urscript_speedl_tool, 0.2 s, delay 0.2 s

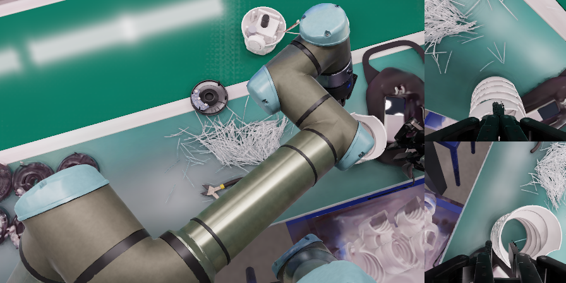R 411 853 222, -31 94 12, -58 -29 76, 24. L 289 849 317, 36 92 -13, 61 -12 79, 0. Camera 1000, 0 96 28, 100 0 0

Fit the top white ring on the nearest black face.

speedl(in_tool([0.005, -0.002, 0.082, -0.05, -0.04, 0.03]), a=5) # right
rq_move(184) # right
speedl(in_tool([0.020, 0.002, 0.081, 0.00, -0.02, 0.03]), a=5) # left
rq_move(255) # left
